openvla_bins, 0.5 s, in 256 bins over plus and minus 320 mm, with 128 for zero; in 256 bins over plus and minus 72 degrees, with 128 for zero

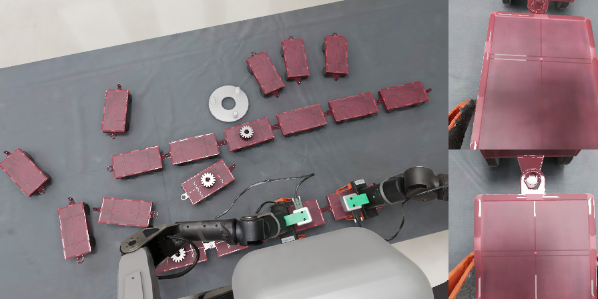R 369 165 879, -45 36 81, -24 -93 28, 75. L 214 209 880, 66 5 75, 28 91 -30, 98. Camera 923, 0 -29 -96

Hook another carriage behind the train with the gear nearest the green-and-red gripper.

144 124 129 128 128 128 159 124 122 109 128 127 126 255
